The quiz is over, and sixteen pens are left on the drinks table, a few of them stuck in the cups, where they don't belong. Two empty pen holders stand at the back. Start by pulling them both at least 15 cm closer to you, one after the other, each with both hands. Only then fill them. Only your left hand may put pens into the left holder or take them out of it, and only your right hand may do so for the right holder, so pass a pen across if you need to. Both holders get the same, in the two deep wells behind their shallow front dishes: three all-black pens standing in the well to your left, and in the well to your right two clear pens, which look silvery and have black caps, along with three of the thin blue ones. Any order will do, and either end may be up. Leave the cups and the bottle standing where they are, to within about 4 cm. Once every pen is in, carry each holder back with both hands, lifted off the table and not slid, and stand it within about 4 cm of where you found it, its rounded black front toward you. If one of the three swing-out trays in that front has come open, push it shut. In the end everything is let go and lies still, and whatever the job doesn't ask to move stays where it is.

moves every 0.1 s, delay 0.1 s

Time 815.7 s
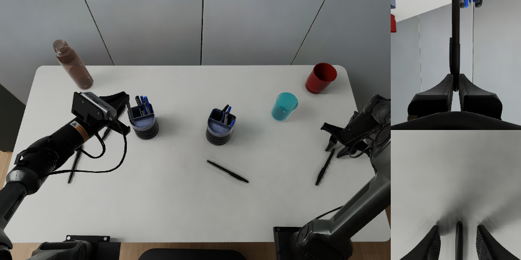C566 R617714326486597478583499444027 L458649341557527578419500559007

R500500500500500500481 L495502517
R500500500500500500495 L493504523
R500499500500501500495 L493504524
R500498500500501500495 L494504522
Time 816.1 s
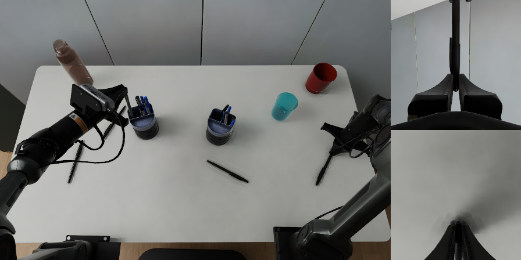C566 R617714326486597478583499444007 L456649347556526578419500558007

R500493500 L496507515
R500487500 L498509510
R499479500 L499514505
R497473500500499501495 L500517502
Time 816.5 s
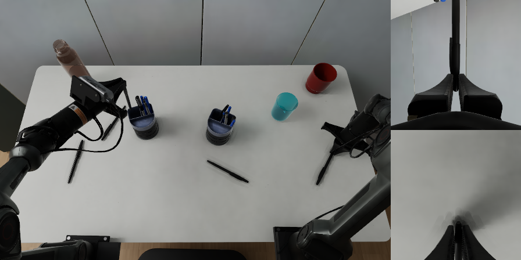C566 R617713326486597478583499444007 L454651352557526578419500559007

R492467500502498502495 L499522500
R488463502504498502495 L499528498
R480461503507496503495 L499535498
R472462503508495504495 L499538498
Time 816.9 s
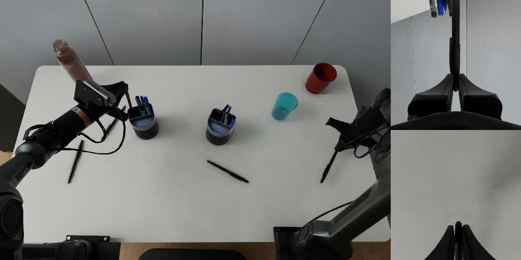C566 R617703326487597481583500445007 L454657353557526578419500559007

R476474502506495504495 L499528498
R474476502507495504495 L499526497
R470474503509494505495 L499528497
R475480503507495504495 L500523497
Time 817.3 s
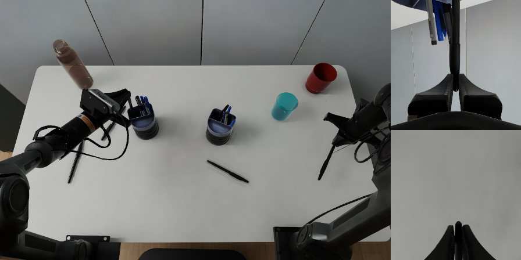C566 R610694327485598489586507449007 L454666353557526578419499559007

R473479505509494504495 L500520497
R469478506511493504495 L500518497
R464476507514491504495 L500516496
R463476509515491504495 L500513496
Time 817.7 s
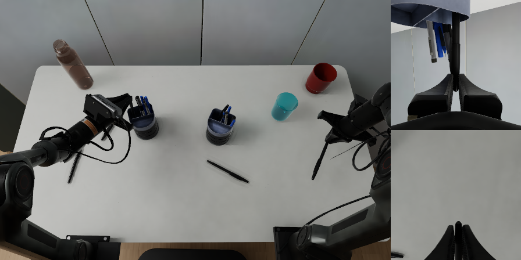C566 R601687327482598496589515456007 L453672353557526578419499559007

R464477510515491504495 L501508496499500500518
R464478510515491504495 L501505497499500500518
R465480509516491504495 L497497492499500500513
R465480509516491503495 L494489487498499501500
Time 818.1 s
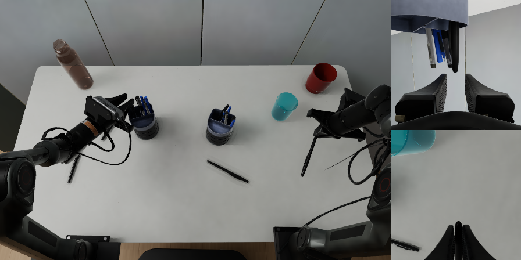C566 R589680329478597510592524468007 L453674353556526578419499559023

R465481509516491503495 L483486490497493505500
R466481509516492503495 L474488496495487510500
R466481509516492503495 L468496501493483513500
R467481508516492503495 L464501504491481514500
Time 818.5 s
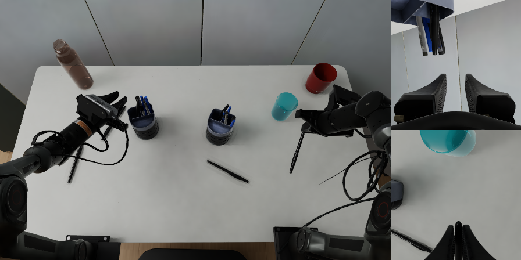C566 R579674331474594523594530482007 L447668352548530583415493552023

R467480508516492503495 L464504504490480514505
R468480508516492503495 L466504504490481514505
R468480509516493503495 L468506502488483513500
R469480508516493503495 L468508500486483512500
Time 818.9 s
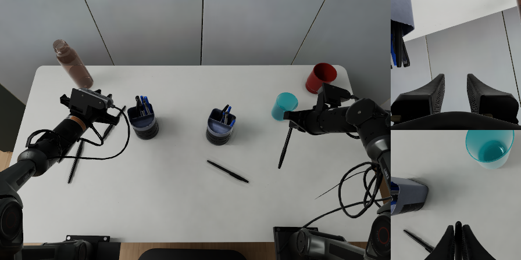C566 R568669332469589535594534495007 L435669354523545586407483533028

R469479508517493503495 L471511497483485511500
R469478508517493503495 L474513494481486511500
R470478508517494503495 L477515491479488509506
R471477507517495503495 L479517489478489508506
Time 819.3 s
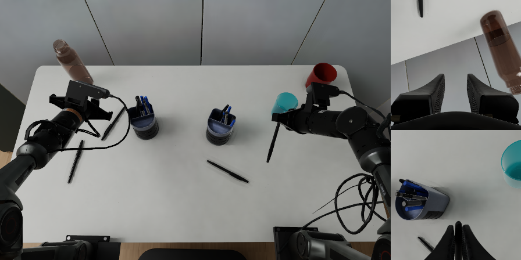C566 R558664334464581547593536509007 L425672354502561579405476521029

R472477507517495502495 L482522487476491506500
R472476507517495502495 L485526484474492504500
R472475507518496502495 L488528482473494502500
R472474507518497502495 L489528480473494502500
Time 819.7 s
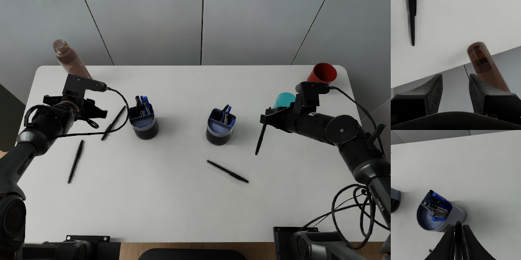C566 R549658335459571557591535521007 L418677351489578562405474516033

R473473506518497502495 L489527479473495500500
R474473506518498502495 L488527478473496499500
R474473506518499502495 L488527477473496498500
R475472506518500501495 L488526476473496497500
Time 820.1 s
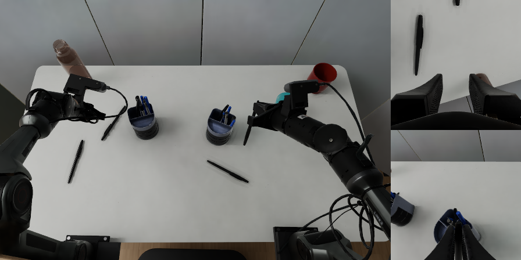C566 R540651337456559568590531531007 L415685346487592537404479518033

R476473506517502500495 L487526475473496496500
R477475505516503499495 L486526474473495495500
R479478505514504498495 L485528472474495493500
R480481504512504497495 L484529470474495492500
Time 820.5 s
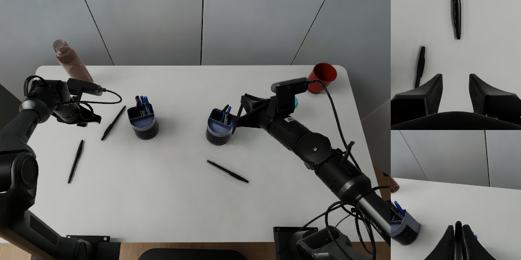C566 R531644338456546577590524536007 L410693340490599510402488517033

R480487504509505496495 L486531473477495493500
R480492503507506494495 L488531476481496494500
R480495503505507493495 L494529482487498496500
R479498503504507492495 L498527488493499498500
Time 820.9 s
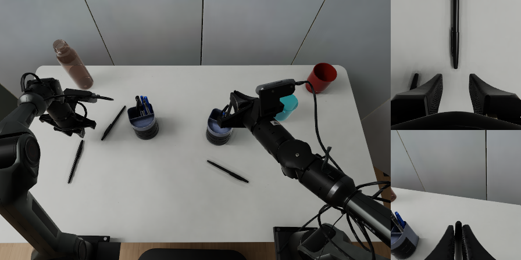C566 R524641338462540583593516534007 L406702334497599489401499512033

R478503504503508491495 L500523492496500499500
R479506504502507491495 L500521493
R485505503502506494495 L500516493
R489505505502504495495 L501512492
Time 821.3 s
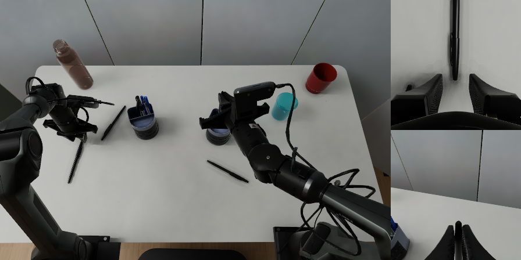C566 R517643339473541587596505528007 L405709333499599486401500512033

R491505507501503497495 L501510492
R491505509501503498495 L501509492
R491503508 L501509492497500500500
R493502507 L501507492
